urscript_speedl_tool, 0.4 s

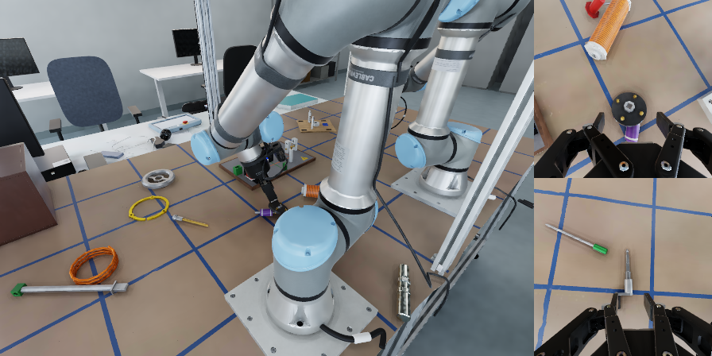R 492 499 1178, 26 96 11, 69 -10 -72, 45. L 16 526 690, 38 92 -1, 22 -10 -97, 86. Camera 579, -1 54 84, 100 1 0

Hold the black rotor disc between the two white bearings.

speedl(in_tool([0.000, 0.000, 0.000, 0.00, 0.00, 0.00]), a=5) # right
rq_move(127) # right
speedl(in_tool([-0.001, 0.000, 0.024, -0.01, 0.02, 0.02]), a=5) # left
rq_move(3) # left
